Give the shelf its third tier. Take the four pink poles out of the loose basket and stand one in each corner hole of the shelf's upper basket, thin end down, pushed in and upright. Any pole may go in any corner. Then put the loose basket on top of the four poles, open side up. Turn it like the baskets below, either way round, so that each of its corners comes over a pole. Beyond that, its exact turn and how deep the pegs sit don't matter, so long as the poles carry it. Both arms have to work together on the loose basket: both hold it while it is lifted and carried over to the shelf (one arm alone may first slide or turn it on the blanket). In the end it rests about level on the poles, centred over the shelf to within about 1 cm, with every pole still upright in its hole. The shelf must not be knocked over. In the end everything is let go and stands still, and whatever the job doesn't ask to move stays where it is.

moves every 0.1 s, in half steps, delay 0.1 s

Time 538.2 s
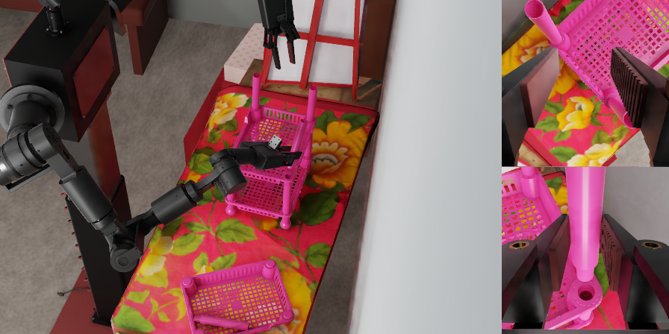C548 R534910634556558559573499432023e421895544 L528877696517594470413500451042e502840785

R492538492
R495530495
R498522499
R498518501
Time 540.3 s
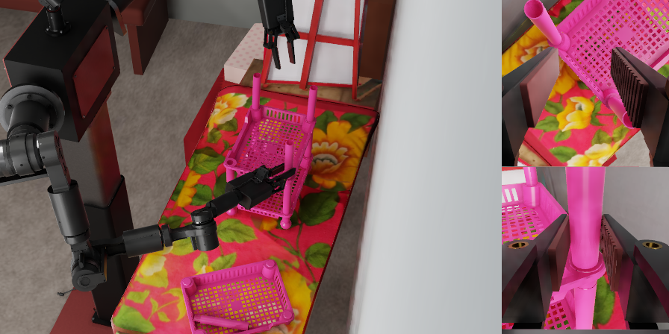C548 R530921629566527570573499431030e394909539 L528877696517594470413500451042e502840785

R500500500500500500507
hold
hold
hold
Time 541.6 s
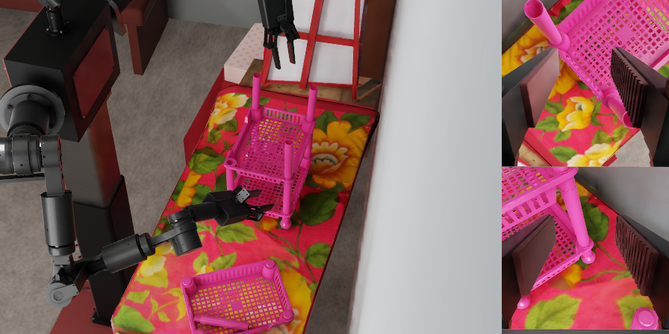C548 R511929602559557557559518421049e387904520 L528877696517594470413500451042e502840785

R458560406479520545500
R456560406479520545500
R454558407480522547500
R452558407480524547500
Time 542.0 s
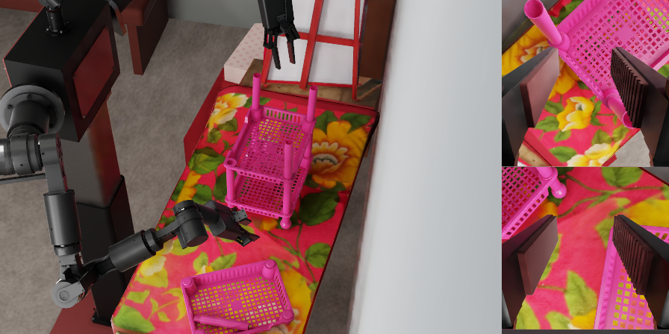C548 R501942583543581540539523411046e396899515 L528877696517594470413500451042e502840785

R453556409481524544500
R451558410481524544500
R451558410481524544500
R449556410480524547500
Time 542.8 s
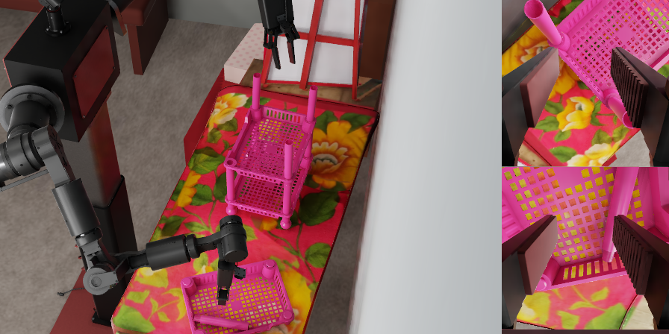C548 R480967544487599507491506401046e415889517 L528877696517594470413500451042e502840785

R468572473492508517500
R481544493498504507500
R493514498
hold
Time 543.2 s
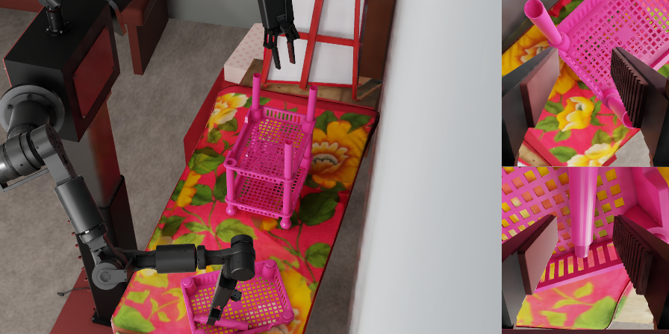C548 R473978538475597503485499401046e417889520 L528877696517594470413500451042e502840785

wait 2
R503516503500502500500
R503532505500504500500
R499534504
R495530503
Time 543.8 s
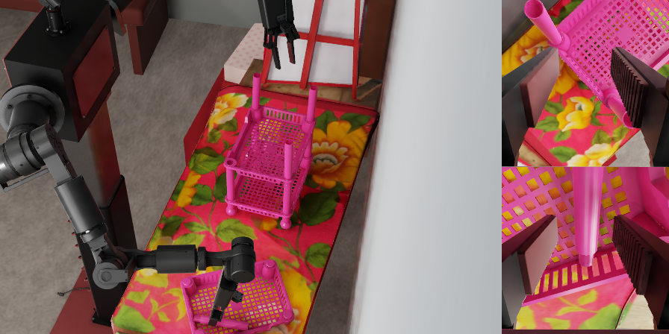C548 R475981539476597504483500401046e417889521 L528877696517594470413500451042e502840785

R492528502
R490528503
R494518500501500502460
R498506501500500500460
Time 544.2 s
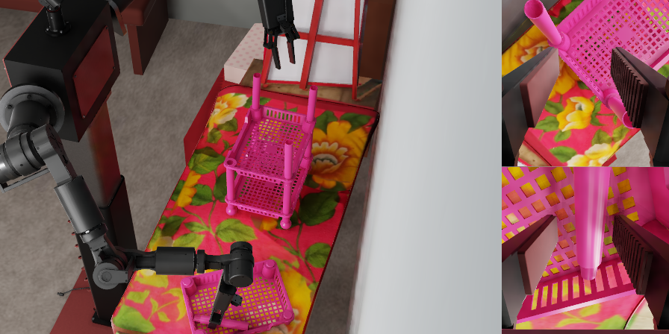C548 R474986540476597504483500402040e417891523 L528877696517594470413500451042e502840785

R500500500500500500466
R500500500500500500479
R500500500500502500479
R500500500500500500479
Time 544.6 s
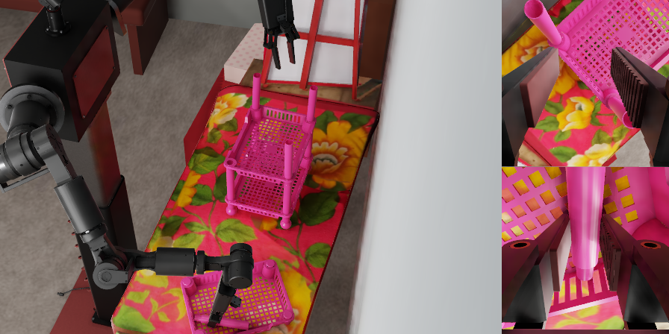C548 R473987539476597504483500402022e417891522 L528877696517594470413500451042e502840785

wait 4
R500470500
R500440500
R503410512501496498490
R507388519504494493490
R514400558512480482490
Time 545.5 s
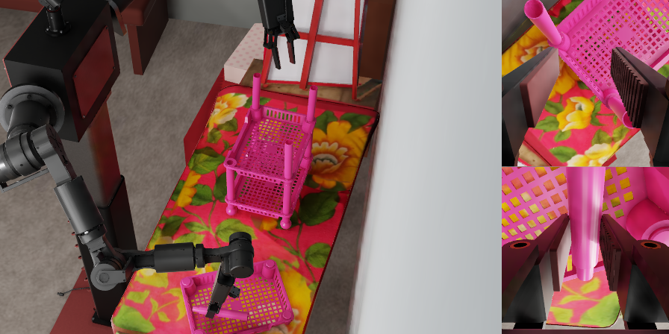C548 R473974542476597505484501401022e416889520 L528877696517594470413500451042e502840785

R519420592517468473490
R517432609521464470490
R517434609521464470490
R518432611521464470490
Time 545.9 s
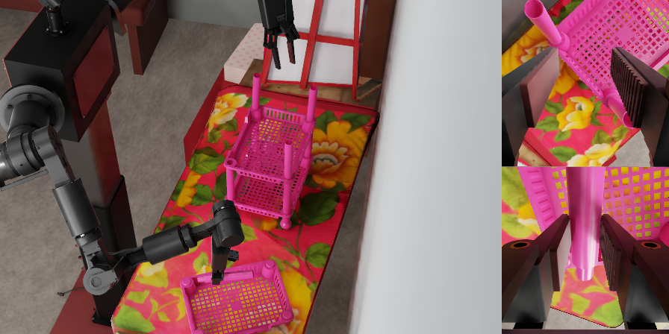C548 R477957560493599513507514401022e414890518 L528877696517594470413500451042e502840785

R518432611521464471490
R518432611519464472490
R518432611519464472490
R518430613521462471490
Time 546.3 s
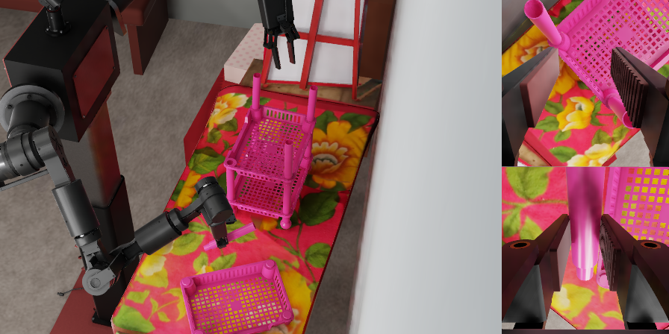C548 R480943582507596528536524410022e413892520 L528877696517594470413500451042e502840785

R518430613521462471490
R518430613521464470490
R516430614521466470490
R514430614521466471490
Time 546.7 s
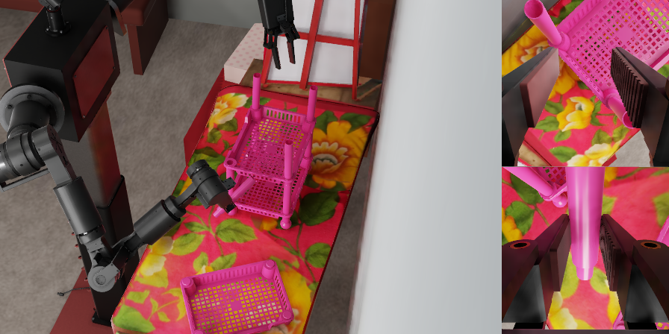C548 R485929605518587545564525428022e415893525 L528877696517594470413500451042e502840785

R512428615523466469490
R510428613522468467490
R507428612522470467490
R503426611522472465490
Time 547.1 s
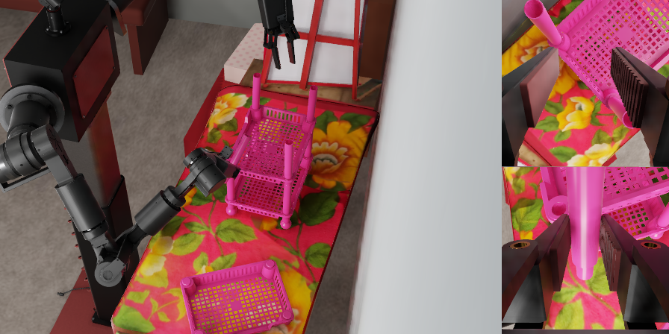C548 R488914629523574563585516450022e416895532 L528877696517594470413500451042e502840785

R501426612522472465490
R498470585516478473490
R498512561512486482490
R497520528507494494490
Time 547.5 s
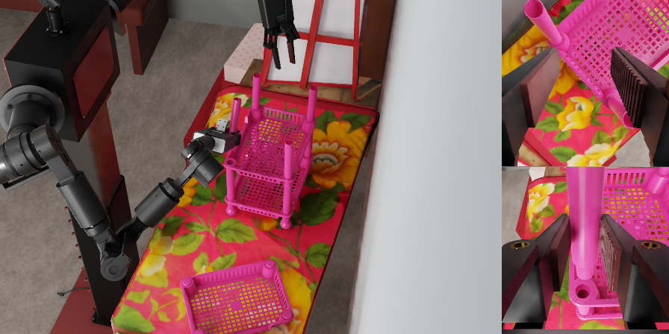C548 R488903649526559577595500468022e416897538 L528877696517594470413500451042e502840785

R498508509
hold
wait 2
R496520486498500499490
R491540475496500499490
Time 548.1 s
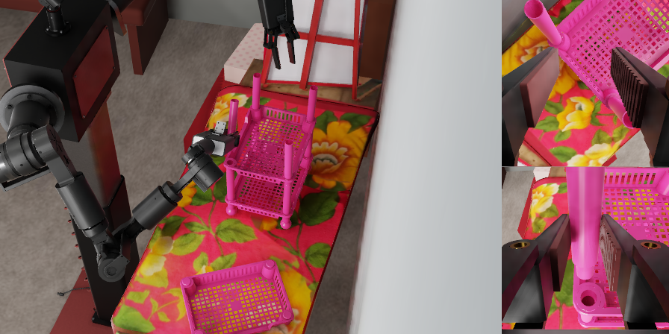C548 R487906651525557578595499470022e412900538 L528877696517594470413500451042e502840785

R492546477
R493548481
R495538489
R497530495
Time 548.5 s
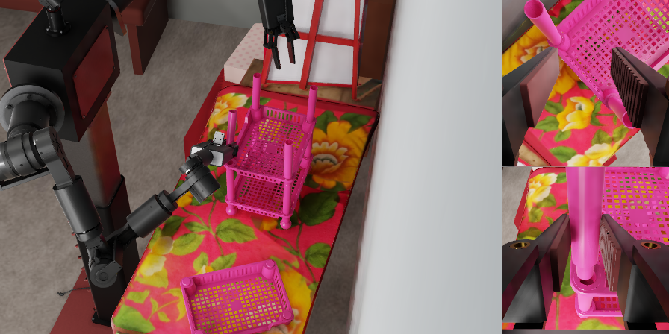C548 R486915647526558577595498470022e407902536 L528877696517594470413500451042e502840785

R499522498
R499518498
R501512502
R502508506
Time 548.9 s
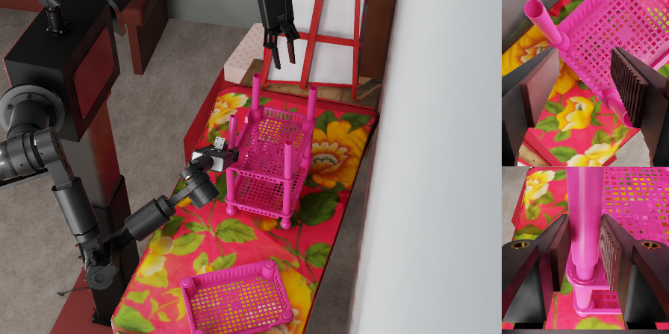C548 R487918646526558577595498469022e405903535 L528877696517594470413500451042e502840785

R501508502506500498490
R499504498515500496490e467512484
R497506490526500495490e435522480
R497508482533500491490
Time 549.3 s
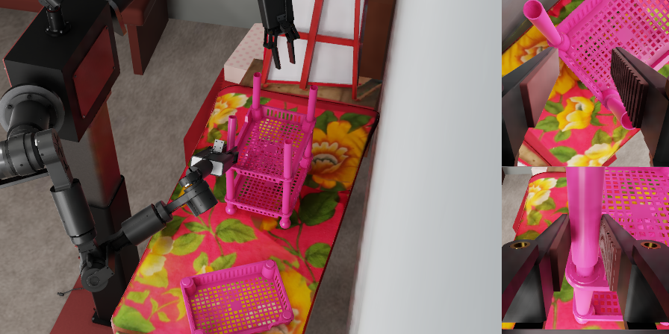C548 R486919647526551582596498470022e399905534 L528877696517594470413500451042e502840785

R495512481535502493490
R495514481538504494490
R497510488522504498490
R498506494507502504490
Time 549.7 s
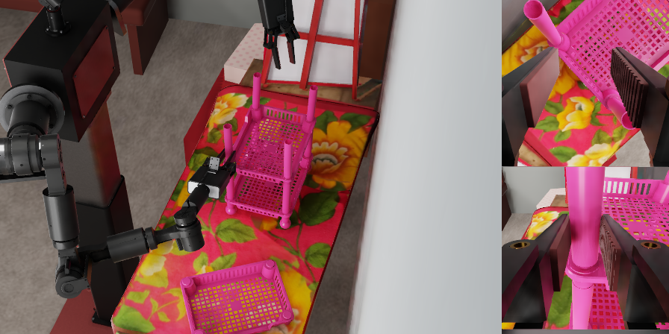C548 R485921644529529591595498470022e385910535 L528877696517594470413500451042e502840785

hold
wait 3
R500502500500500500523
R500500500500500500523
R500500500500500500521
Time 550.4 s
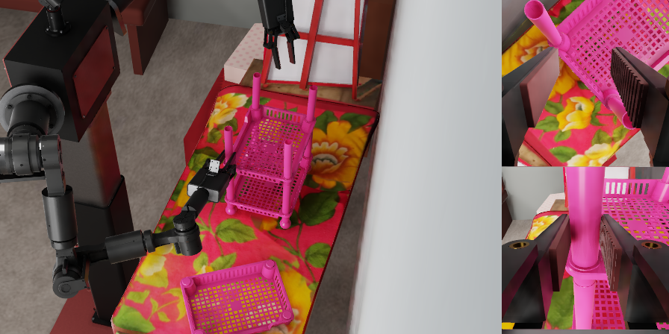C548 R485921644530528591595499469030e383911535 L528877696517594470413500451042e502840785

R500500500500500500506
hold
hold
hold
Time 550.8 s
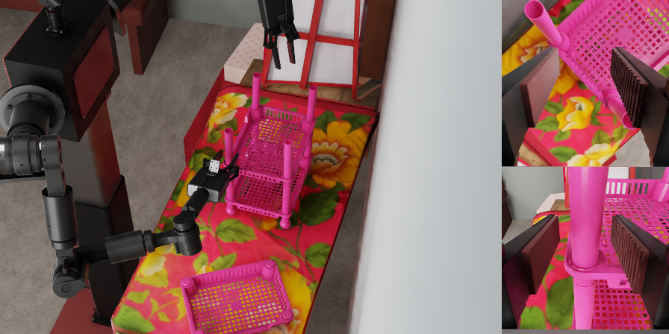C548 R485921644530528591595499469043e383911535 L528877696517594470413500451042e502840785

R491488473500500500505
R482474447500500500505
R481482422495504505507
R486496409489508511505
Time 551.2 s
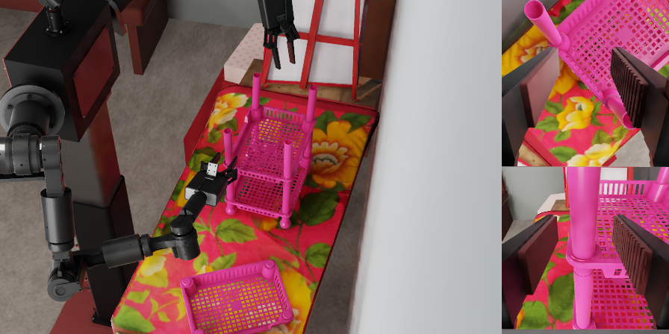C548 R483918636530528591595500469046e382910530 L528877696517594470413500451042e502840785

R500536417475514523500
R515568432467520532500
R521578438463520531496
R519576441461520531500
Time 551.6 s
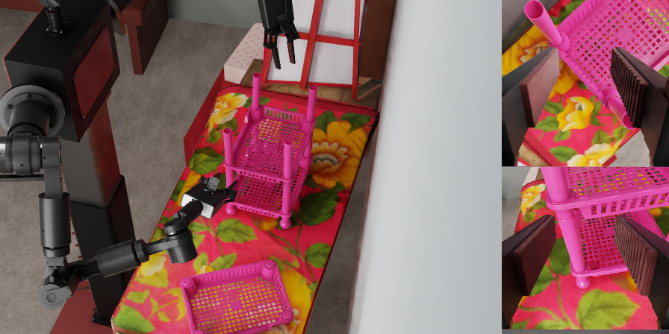C548 R484927620533549580589513456049e383905520 L528877696517594470413500451042e502840785

R517574441460524529500e552482494
R513568443462524527500e552486507
R506564445461526525500
R501560444461528523500
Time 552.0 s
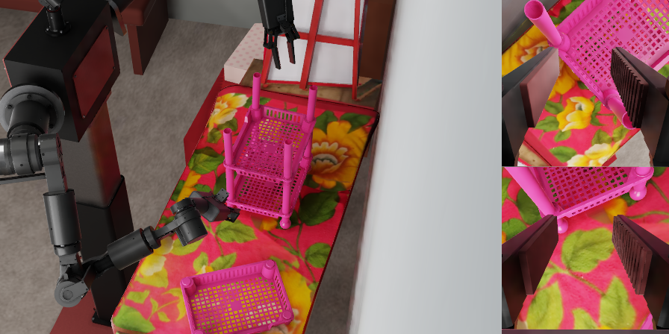C548 R487943607531576557574518435045e393901518 L528877696517594470413500451042e502840785

R491556444461530517495
R485554444460532515495
R477552444460532513500
R475546447459534509500
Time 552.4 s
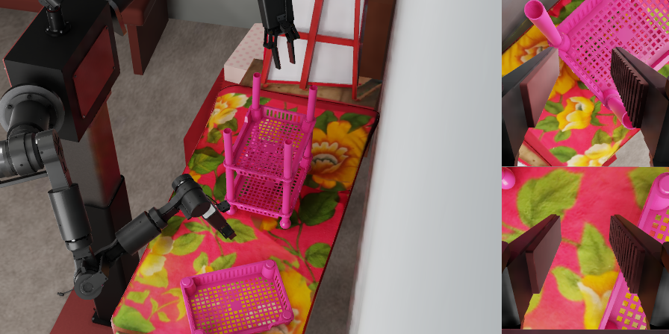C548 R484955595528593525554506416040e401900523 L528877696517594470413500451042e502840785

R467544447460536507500
R463542448462536504500e518504543
R476554459471526501500e507504527
R494562469482514501500
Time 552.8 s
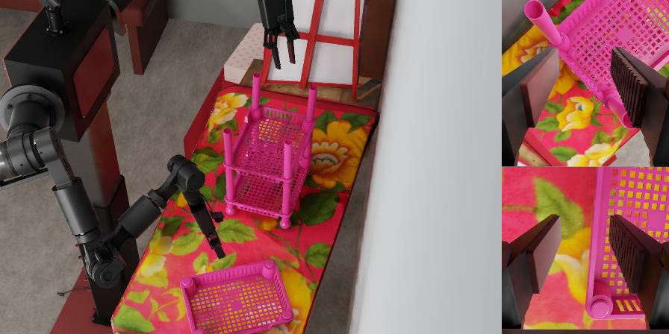C548 R478965584527596492530484406040e405901532 L528877696517594470413500451042e502840785

R500540484492508500500
R499514496
hold
hold
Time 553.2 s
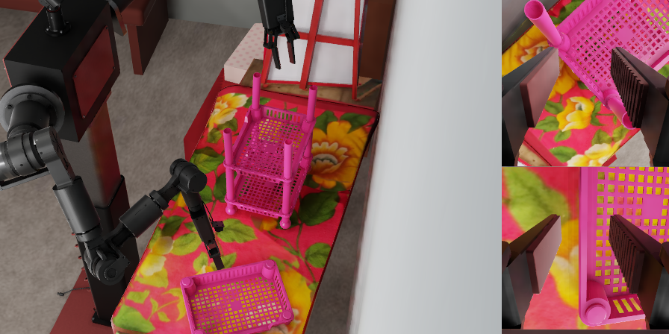C548 R477971580525595484525478406040e404902534 L528877696517594470413500451042e502840785

hold
R510518499
R523538500
R519544495499502502494
R513542494501502502494
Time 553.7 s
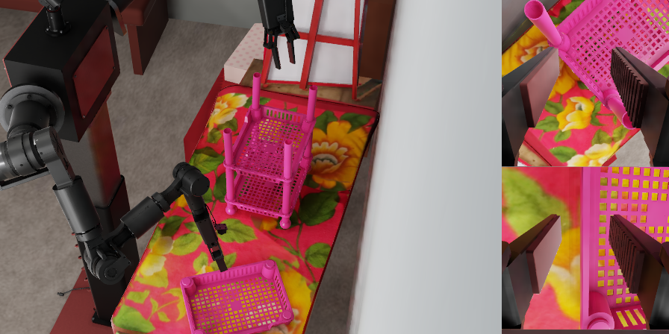C548 R480976580526595485524478406039e404903535 L528877696517594470413500451042e502840785

R511540495500500500491
R511540493
R505526495500500500467
R501508498500500500470
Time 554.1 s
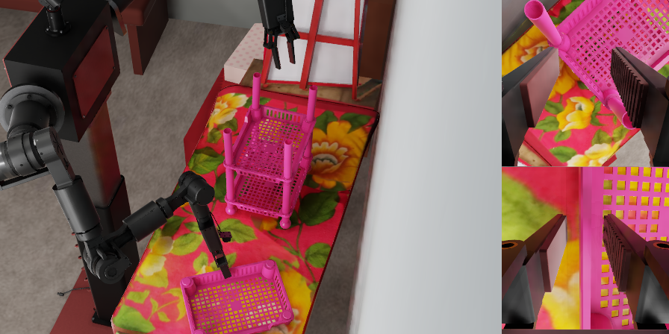C548 R483984579525595484524478405024e404903536 L528877696517594470413500451042e502840785

R500500500500500500482
R500500500500500500494
R500500500500500500494
R500500500500500500494
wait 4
R492500500500488500494 L478514481505494503500
R484500502500474500494 L457526464509486504500
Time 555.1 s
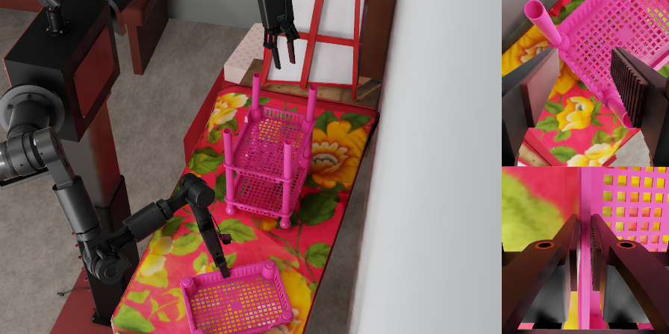C548 R482985579525596485526478406007e403903534 L527878696517594472414500449042e502840784

R473500499500462500494 L431542444514482505500
R468500496500454500494 L417548429514480507500
R462502491500452500494 L407554424514480505500
R462502490500452500494 L405554424513478503500
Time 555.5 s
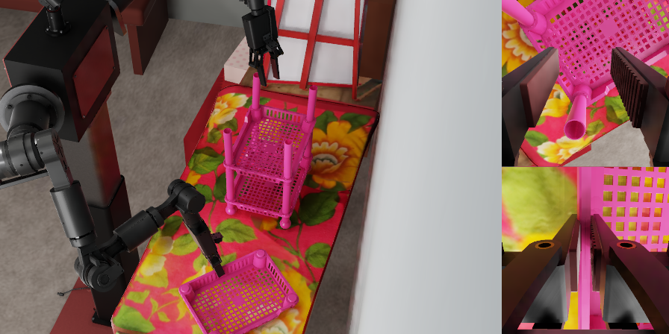C548 R477984579529596493552478417007e399901524 L514887685517597483424501434042e505841768

R459502486498452501494 L401556425510480499500
R459502486500452500494 L402556427508478498500
R457500487500454500494 L402560429503478497500e473536383
R452502484500454500494 L404562429501480496500e464544390
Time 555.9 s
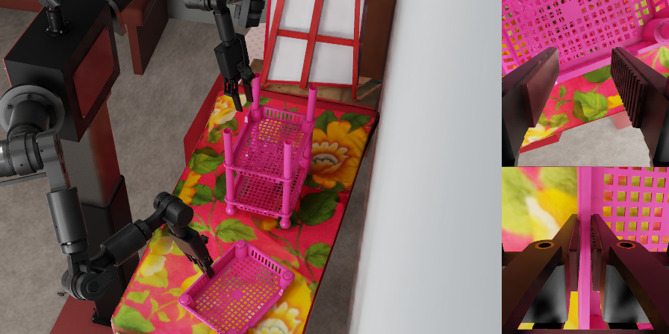C548 R469985578529596504578478441007e395893509 L495898670520598492439506421042e503844744

R450502484500452500494e495436429 L408570429497480495500
R450502482498452501494e500432432 L412576428494478493500
R447502481498452501494 L423582428490476492500
R448500483500452500494 L428586426486476493500
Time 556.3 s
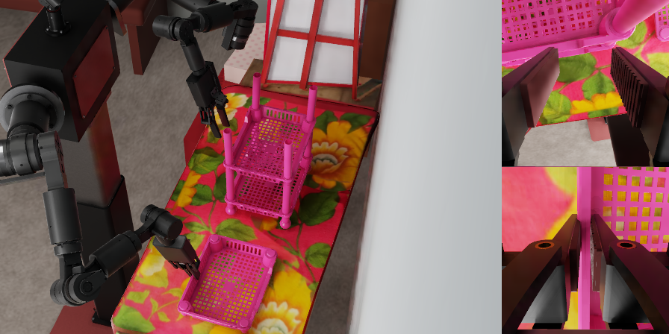C548 R459984576526595514594478474007e394882496 L478911655527596492456505410042e495852725

R456500483501460502494 L442594424484478496500e443566451
R465502487501468502494 L452600422485478498500e442566460
R483500492500484500494 L465604423484474502500
R495500495 L475604422484474502500
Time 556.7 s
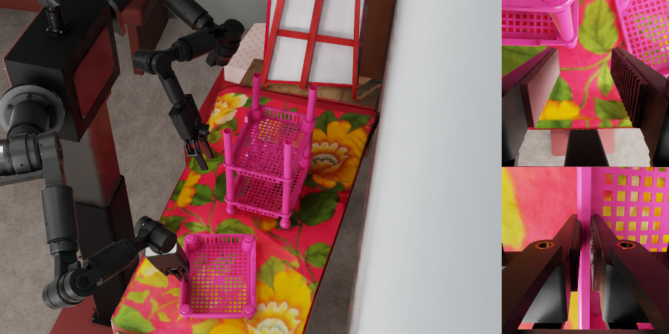C548 R451984574521595521598478500007e393872489 L467930639531594486474494404042e485864715

Re516486498 L487604423485474504500
Re518484499 L489606422486476508500
L500604432488480508500
L504600439489482507500
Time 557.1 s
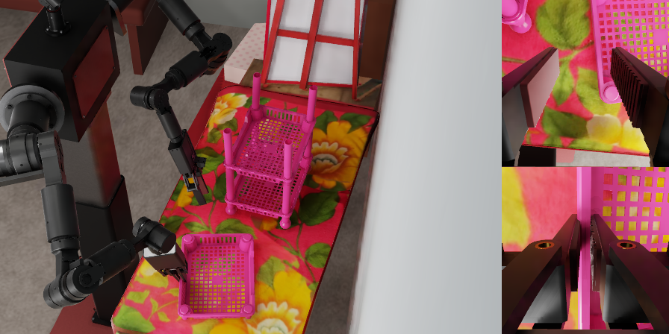C548 R450984574521595521598478501007e395870488 L465952622531593480493482402042e475873711

L511588458495488503500
L516576475
Re515488500 L507544488e494498493
Re513490501 L501512498e505492497
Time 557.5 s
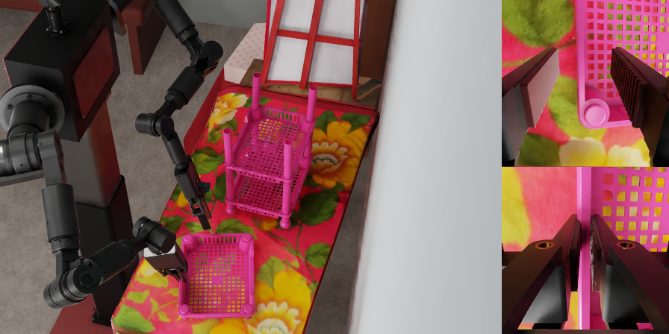C548 R450984574521595521598478501007e395870488 L468969615530593479500478402042e469877709

hold
hold
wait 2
L505522495499496502500
L511544489499494502500
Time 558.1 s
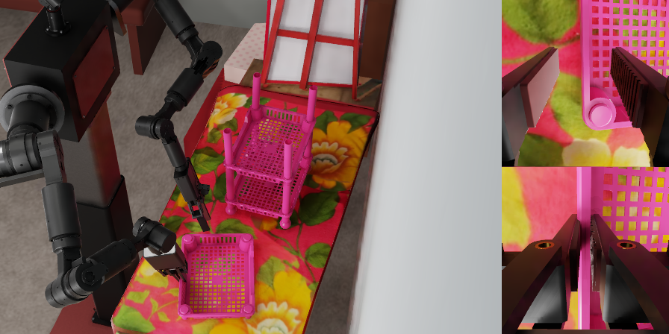C548 R450984574521595521598478501007e396869488 L467971614529593479500478402042e468877708

L514548490500496500492
L512542492502498499492
L510542491500500500490e490494486
L510540491e492492488
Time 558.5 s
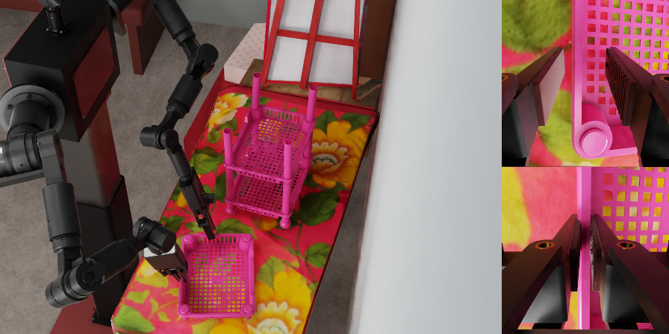C548 R450984574521595521598478501007e396869488 L471979612530593480503478403033e466878706

L509522495500502500466
L506506498500500500469
L500500500500500500481
L500500500500498500493
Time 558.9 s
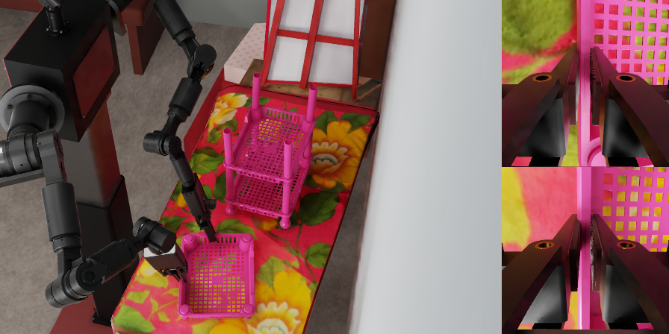C548 R450984574521595521598478501007e396868487 L472984612529594480502479402007e465878705

L500500500500498500493
L498500499500500500493
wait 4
R504468499 L504468499
R508438498 L508438498
R540414481498496501494 L533412483500494500493
R571402471500492500494 L557400474500492500493
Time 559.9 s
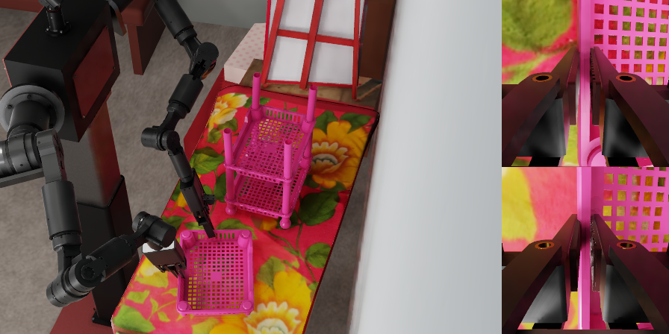C548 R450977573519596521598480502007e398863486 L471976611529594481503479402007e467874704

R587392468499494498494 L571390471498492499493
R583390471499496498494 L574388474498494499493
R576384484e532428497 L570384481e539426492
R568378492e532436502 L567378488500502500493e543422497
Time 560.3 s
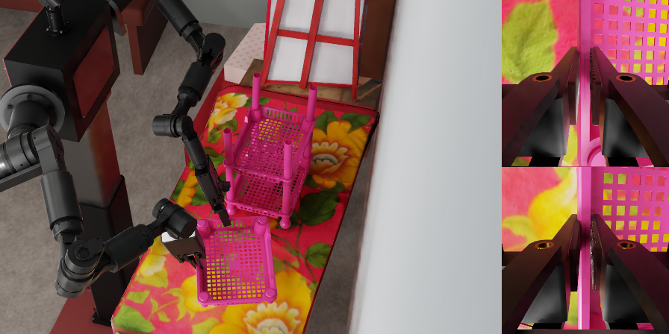C548 R465956568518596522598480507007e405849483 L485955607530594482508479403007e473863702

R557376505499506498494 L564374499500508500493
R551372513499510498494 L562372506500510500493
R543368528499514498494 L557368513498512499493
R537366538499514498494 L553366519498514499493
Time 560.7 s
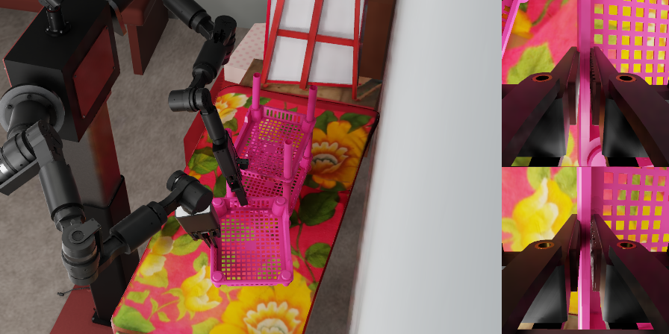C548 R476930569520596520598480501007e413839485 L498930607529594481502479402007e482849704

R530366548501516498494 L549366528500518500493
R527366555501518498494 L547366535500518500493
R525372570501516498494 L544372546498518501493
R524376581501516498494 L542376557498518501493e537462552
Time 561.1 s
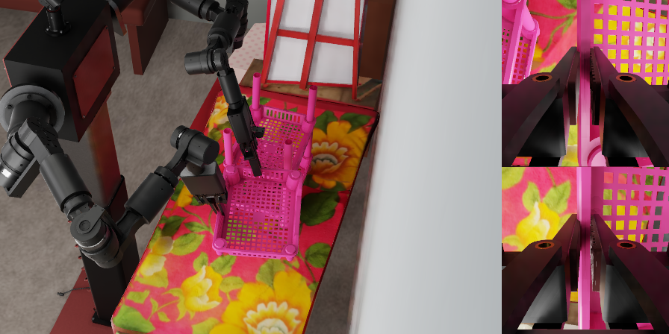C548 R482904578522596517597480489007e425834495 L508903613526594477490479403007e491837712

R522390598499516498494 L537392577498516501493e538476564
R520402613499514498494 L535406592498514501493
R517430632502510499494 L532432611500512500493
R517448638501508498494 L527452623500508500493
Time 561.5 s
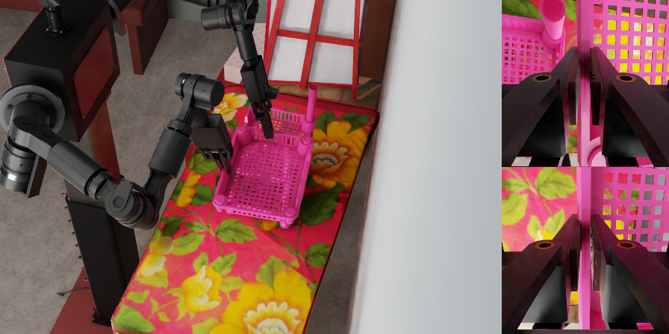C548 R486883598524596515595479478007e442831517 L516882630523594474479479405007e499831726

R513470641499506498494e551498652 L523472631500508500493
R511480642500504500494e537502652 L519484632
R508492645500504500494 L516494637500504500493e516536612
R506500644500504500494 L516502637e505540612
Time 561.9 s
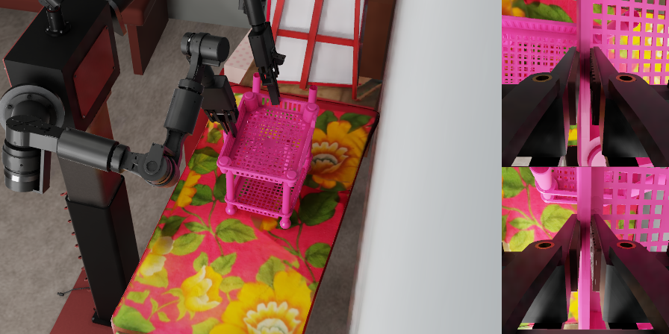C548 R489877626526596514594479474007e451829546 L520875657523593473475478406007e505832749

R507504641 L512506636500502500493
R507504641 L512508636
R506506639 L509508634500502500493
R504506638e464484636 L509508634
